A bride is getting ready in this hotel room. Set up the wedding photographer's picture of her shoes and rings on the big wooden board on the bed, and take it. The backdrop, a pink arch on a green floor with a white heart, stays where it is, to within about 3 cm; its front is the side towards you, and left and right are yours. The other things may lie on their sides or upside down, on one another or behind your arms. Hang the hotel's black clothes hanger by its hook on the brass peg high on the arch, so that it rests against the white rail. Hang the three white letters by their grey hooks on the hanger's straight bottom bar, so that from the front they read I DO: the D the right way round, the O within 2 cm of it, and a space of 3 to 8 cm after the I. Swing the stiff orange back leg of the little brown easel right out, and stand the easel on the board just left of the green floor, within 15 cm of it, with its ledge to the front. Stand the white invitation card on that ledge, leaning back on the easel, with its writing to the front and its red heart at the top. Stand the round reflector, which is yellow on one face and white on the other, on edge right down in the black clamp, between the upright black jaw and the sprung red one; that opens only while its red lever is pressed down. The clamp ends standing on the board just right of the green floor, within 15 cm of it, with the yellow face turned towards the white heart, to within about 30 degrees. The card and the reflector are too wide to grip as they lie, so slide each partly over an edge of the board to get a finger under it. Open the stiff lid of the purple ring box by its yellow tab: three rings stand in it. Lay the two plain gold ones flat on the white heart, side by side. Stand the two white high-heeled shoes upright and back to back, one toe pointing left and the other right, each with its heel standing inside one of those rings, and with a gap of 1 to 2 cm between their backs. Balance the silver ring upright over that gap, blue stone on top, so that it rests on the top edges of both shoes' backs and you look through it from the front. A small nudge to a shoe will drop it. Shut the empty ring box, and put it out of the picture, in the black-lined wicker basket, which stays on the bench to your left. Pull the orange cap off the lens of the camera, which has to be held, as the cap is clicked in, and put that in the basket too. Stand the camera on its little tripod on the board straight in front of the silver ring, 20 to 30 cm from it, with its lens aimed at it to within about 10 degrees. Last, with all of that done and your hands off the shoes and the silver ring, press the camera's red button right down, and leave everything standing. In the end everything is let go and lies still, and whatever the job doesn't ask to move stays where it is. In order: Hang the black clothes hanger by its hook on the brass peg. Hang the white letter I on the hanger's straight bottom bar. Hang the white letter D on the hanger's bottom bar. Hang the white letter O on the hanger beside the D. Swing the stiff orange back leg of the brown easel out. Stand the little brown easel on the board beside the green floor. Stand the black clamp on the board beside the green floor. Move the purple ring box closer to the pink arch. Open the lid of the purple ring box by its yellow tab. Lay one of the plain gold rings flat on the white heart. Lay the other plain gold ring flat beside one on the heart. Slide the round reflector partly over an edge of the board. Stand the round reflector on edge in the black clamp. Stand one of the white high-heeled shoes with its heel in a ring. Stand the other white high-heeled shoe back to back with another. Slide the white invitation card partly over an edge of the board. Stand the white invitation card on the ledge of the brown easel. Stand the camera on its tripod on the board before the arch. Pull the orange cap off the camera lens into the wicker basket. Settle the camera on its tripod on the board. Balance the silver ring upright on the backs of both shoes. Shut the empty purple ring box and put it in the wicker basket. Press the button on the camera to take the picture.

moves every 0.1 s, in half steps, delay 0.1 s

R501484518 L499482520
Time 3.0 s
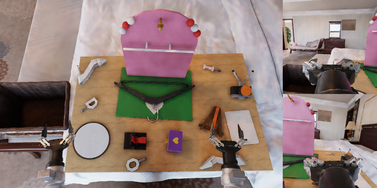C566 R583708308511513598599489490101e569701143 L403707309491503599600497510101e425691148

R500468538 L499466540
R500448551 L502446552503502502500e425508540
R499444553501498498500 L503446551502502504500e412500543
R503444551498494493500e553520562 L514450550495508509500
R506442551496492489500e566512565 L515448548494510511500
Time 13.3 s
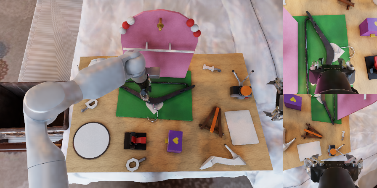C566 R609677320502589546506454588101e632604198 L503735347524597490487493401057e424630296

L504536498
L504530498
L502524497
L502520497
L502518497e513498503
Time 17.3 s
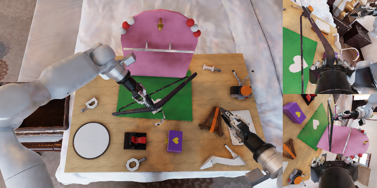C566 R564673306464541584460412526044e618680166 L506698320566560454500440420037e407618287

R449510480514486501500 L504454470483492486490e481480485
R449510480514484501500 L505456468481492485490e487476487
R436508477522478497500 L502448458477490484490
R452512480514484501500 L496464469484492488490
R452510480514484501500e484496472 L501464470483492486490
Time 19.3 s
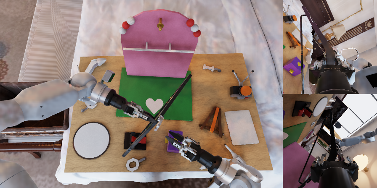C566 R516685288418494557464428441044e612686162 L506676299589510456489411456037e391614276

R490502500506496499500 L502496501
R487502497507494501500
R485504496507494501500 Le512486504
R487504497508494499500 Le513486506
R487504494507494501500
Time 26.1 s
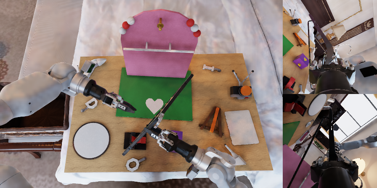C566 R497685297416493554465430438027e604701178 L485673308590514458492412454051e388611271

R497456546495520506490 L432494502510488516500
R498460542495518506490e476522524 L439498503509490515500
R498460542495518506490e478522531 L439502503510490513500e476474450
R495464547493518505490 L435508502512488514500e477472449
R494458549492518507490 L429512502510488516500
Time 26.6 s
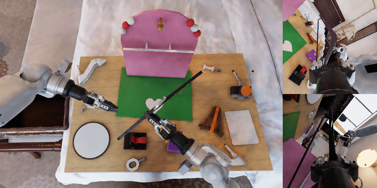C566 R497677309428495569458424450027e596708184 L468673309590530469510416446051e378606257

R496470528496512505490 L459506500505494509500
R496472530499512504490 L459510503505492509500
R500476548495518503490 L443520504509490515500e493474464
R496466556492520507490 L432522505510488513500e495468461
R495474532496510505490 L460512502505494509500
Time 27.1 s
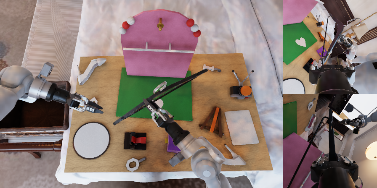C566 R497671321439498579454420462027e585714193 L454676310588542479524422442051e373603246

R495476535496512505490 L462518500505494509500
R502482555492520504490 L448528502509490515500
R495472557492520507490e465506569 L442528502509488515500e504470472
R496474560492520507490e473500578 L452524503508490512500e515458484
R493478566492522504490 L453528501507492513500
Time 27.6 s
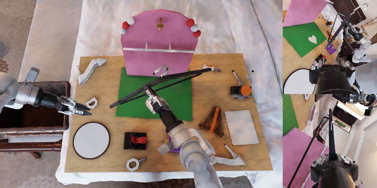C566 R497667333453502588453415476027e574718207 L442682310584553490537430439051e372599239

R495480555493518505490 L466522498505494509500
R493482553492520507490e482484575 L486510499
R500490561491524505490e491476585 Le517478511
R494488549494518501490 Le520474516
R495492542495516503490
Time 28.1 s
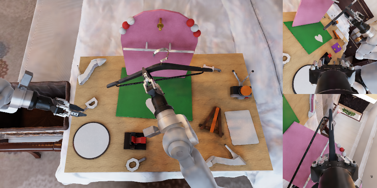C566 R496664348471508595453412493027e567715225 L436685311582558495543434438051e374594237

R496496537493514505490e498476557
R497498533495512503490e518470561
R502496530498512499490 Le513486510
R502498520498508499490 Le514484511
R499500514497506500490e523474536
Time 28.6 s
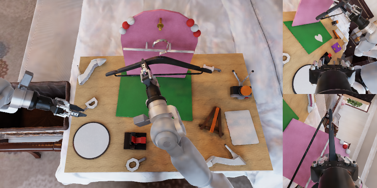C566 R496664356481512598456410503027e565711237 L436686310581558494542434438051e376592239

R503498515497508500490e535468543
R505498517498508499490
R502498517499506502490
R500500516499506502490e519472533
R503498512500506500490e533464539 Le509490507
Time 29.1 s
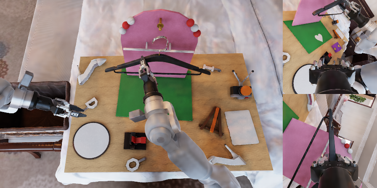C566 R495664360487515598458409508027e567706244 L436686310581558494543434438051e377591239

R507496508 Le509490507
R505498504
R504502501
R504500501
hold
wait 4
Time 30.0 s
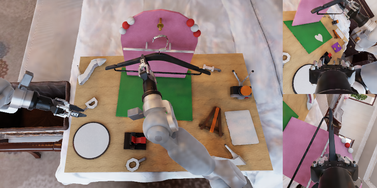C566 R496664361489515598458410509027e571702248 L436686310581558494543434438051e378590240

hold
R502502517
R505502532499498502490
R507502549e523470529
R509498553e527462534
R511496537
R505502529
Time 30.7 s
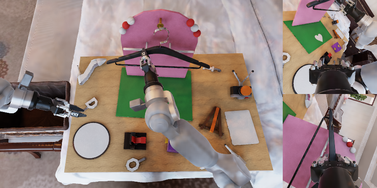C566 R497665370488515598458409509027e574697252 L436686310581558494543434438051e378590240

R501506531
R500506526e515478517
R499508514e520480513
R503512510
R502518507
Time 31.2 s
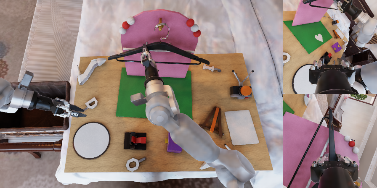C566 R498666375488515598458409509027e576694255 L436686310581558494543434438051e378590240

R499516504
R499516502
R497516500e510498497
R498518499e510498497
R500516500
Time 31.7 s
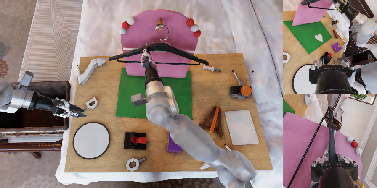C566 R498669376488514598458409508027e577694254 L436686310581558494543434438051e378590240

R500516500
R498514499
R498514499
R498514499
R498514499
R498514499
R498514499
R498514499
R498512499497498500514
R498512499497498500510
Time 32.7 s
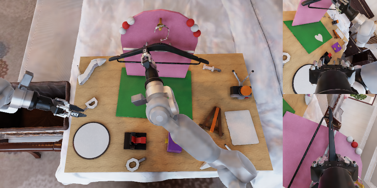C566 R498670376488514598458409508028e577694254 L436686310581558494543434438051e378590240

R502504501500500500507
R499494502
R500494500
R498496499
R501494486
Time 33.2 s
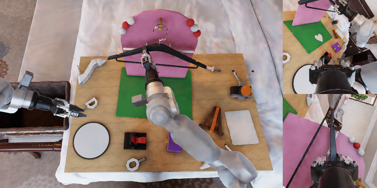C566 R498671376487515598458410509036e578694254 L436686310581558494543434438051e378590240

R504492472
R508492458
R507494452
R506494457
R505496468
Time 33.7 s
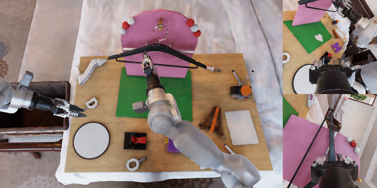C566 R499669368487515598459409508036e580696251 L436686310581558494543434438051e378590240

R504498475
R505500478e497514485
R503500480e494516485
R501500483
R500496484
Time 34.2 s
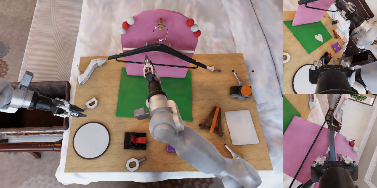C566 R500669362487515598458409508036e582698248 L436686310581558494543434438051e378590240

R504496485
R507498485
R505500491
R502500497e492508494
Re492508494
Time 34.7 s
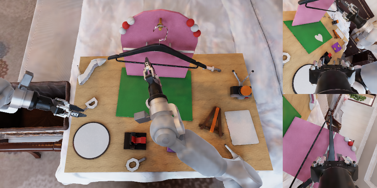C566 R500668359487515598458409508036e582698247 L436686310581558494543434438051e378590240

hold
hold
hold
R510504487496494505500
R521510476493488512500
R543516468491486518500
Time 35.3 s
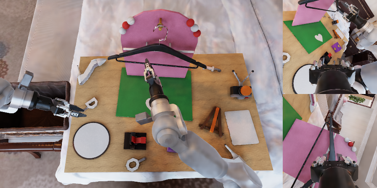C566 R501669357483516597461408509036e584700243 L436686310581558494543434438051e378590240

R551522461487484523500
R560524463487484526500
R562526467488486528500
R564534471486490530537
R564538474488492531537
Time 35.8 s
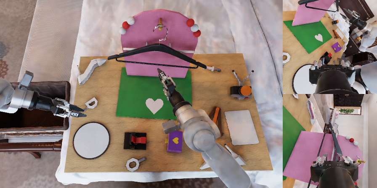C566 R512673348464520591482403515042e597702225 L436686310581558494543434438051e378590240

R563542481487496533527
R564546487487498533509
R563546491487500533500
R565550495485504534500
R562548499485506534500
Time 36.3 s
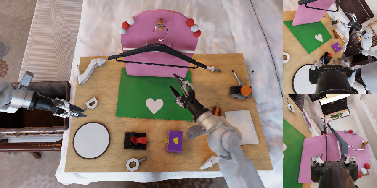C566 R525681344453516587512404525074e601705205 L436686310581558494543434438051e378590240

R560550502487508533500
R559548506488510534500
R555550508488512534500
R555550511488514534500
R551548513488516534500
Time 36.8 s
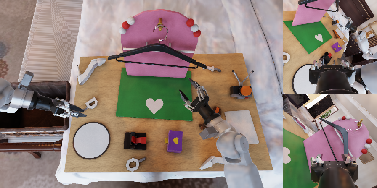C566 R539691345455511589543416532074e596709194 L436686310581558494543434438051e378590240

R552550515487518533500
R550548517487518533500
R549548521486520530500
R550548524488522528500
R547544525488524528500
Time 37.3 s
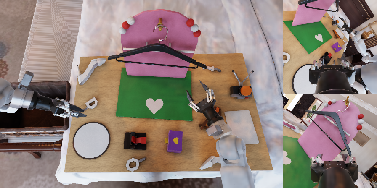C566 R551702349467510594570435531074e586714190 L436686310581558494543434438051e378590240

R546546526486524530500
R542544528488524528500
R542544531487526526500
R539540534487526526500
R538540535486526524500e476508530
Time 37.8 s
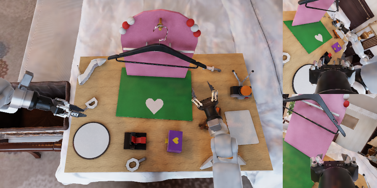C566 R563713357486515598589458519074e574718193 L436686310581558494543434438051e378590240

R538538535486526524500e487504536
R533538536485526522500
R530540539484528520500
R528538542485528522500e476500555
R529534544485528522500e489496563
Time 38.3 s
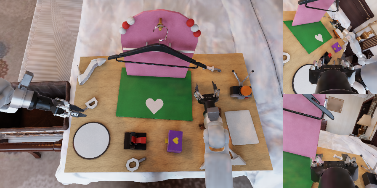C566 R573724366506528596598479500074e565720203 L436686310581558494543434438051e378590240

R528538545484526518500
R524534547484526518500
R524536547482528519500e474486581
R525534553485524516500e491478582
R520530552487518510500
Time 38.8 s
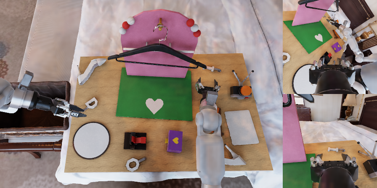C566 R581734377523545586597494477074e560718220 L436686310581558494543434438051e378590240

R512520533492512507500
R509518527496506505500e520484536
R512522527495506503500e536482531
R519518525496504499500
R513510523497502500500
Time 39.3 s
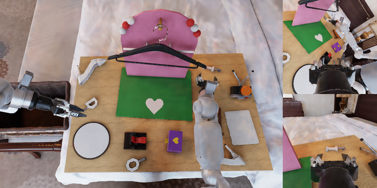C566 R584740385528551581595497469074e561714232 L436686310581558494543434438051e378590240

R508510512
R506506512e534488512
R506508512e544486512
R514506511
R511508512
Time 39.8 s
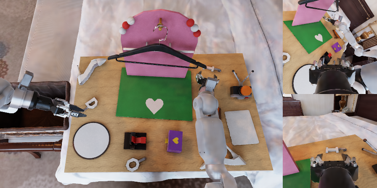C566 R586742389528552580595498468074e567711236 L436686310581558494543434438051e378590240

R507508513
R506508512e536484513
R503504505e535486507
R512500502
R506500499
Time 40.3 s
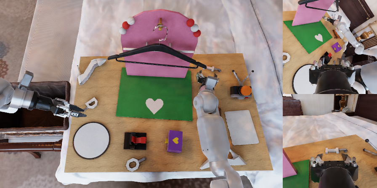C566 R587743391528552580595498468074e571708238 L436686310581558494543434438051e378590240

hold
hold
R507506511
R509512520
R506510515
R502510514e520484516
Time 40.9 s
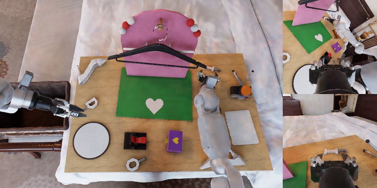C566 R588744393529552580595497468074e572707240 L436686310581558494543434438051e378590240

R500510516e525482517
R513508513
R511508512
R505508509
R503506510
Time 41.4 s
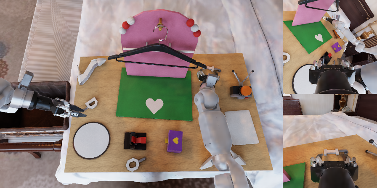C566 R589747396529552580595497468074e575704243 L436686310581558494543434438051e378590240

R500506513e514484514
R498506512e517484514
R506500505501500498474
R506500499500502500474
R504502498500502500482
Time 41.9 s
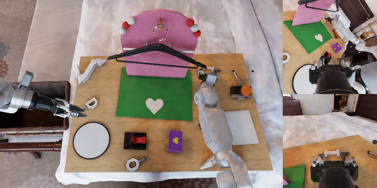C566 R589748398529552581595498468063e577702245 L436686310581558494543434438051e378590240

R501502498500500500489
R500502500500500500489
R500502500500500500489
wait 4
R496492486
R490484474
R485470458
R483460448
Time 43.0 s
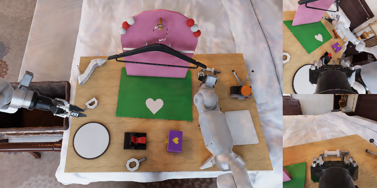C566 R588746394529552580595497468059e578704242 L436686310581558494543434438051e378590240

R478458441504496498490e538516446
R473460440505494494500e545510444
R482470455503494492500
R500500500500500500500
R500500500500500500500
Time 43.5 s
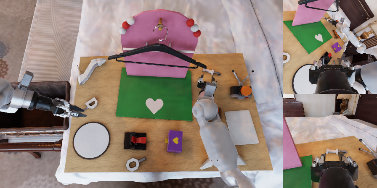C566 R584739383528550582595495470048e584707231 L436686310581558494543434438051e378590240

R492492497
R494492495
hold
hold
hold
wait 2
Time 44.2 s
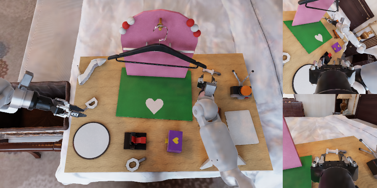C566 R584739383528550582595495470048e584707231 L436686310581558494543434438051e378590240

hold
hold
R500504503500502500526
R502508507499504502526
R501512511500506503518
R502510514500508503505
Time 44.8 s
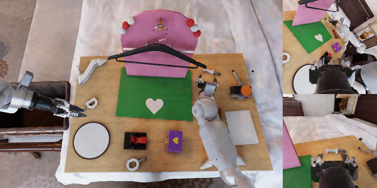C566 R584740383530551581595496468071e583707232 L436686310581558494543434438051e378590240

R504514514498508503500e499488524
R506510518499508504500e503484525
R513510526
R513514526
R504510518
